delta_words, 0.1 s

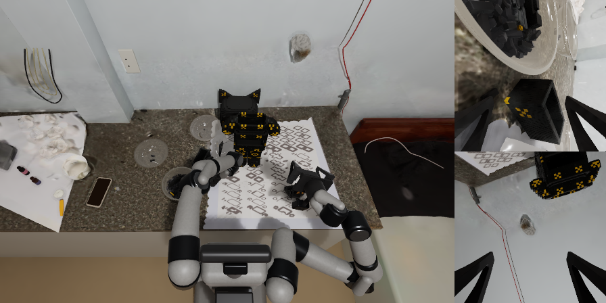R 259 715 399, -1 36 93, -96 -27 9, 89. L -122 1090 586, -79 50 35, -29 -81 51, 89. Camera 1140, 0 84 54, 100 0 0

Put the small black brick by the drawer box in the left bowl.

R right 0 tipaway 0 open 1 L right 10 down 1 near 4 tipaway 0 open 1
